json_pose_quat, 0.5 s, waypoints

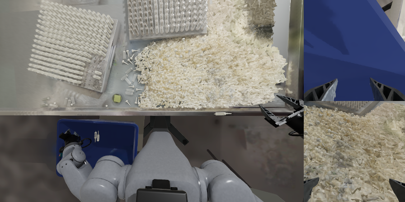R 258 -497 200, 70 40 -59, 51 -86 2, 82. L 67 585 61, 35 60 -72, 69 36 63, 40. Camera 293 1 713, -5 8 -100, -1 -100 -7
{"right": {"position": [0.258, -0.497, 0.200], "rotation": [0.111, -0.860, -0.238, -0.438], "gripper": 0.082}, "left": {"position": [0.067, 0.585, 0.061], "rotation": [0.019, 0.425, 0.824, 0.375], "gripper": 0.040}}

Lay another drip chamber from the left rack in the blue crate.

{"left": {"position": [0.104, 0.583, 0.135], "rotation": [-0.042, 0.576, 0.691, 0.435]}}
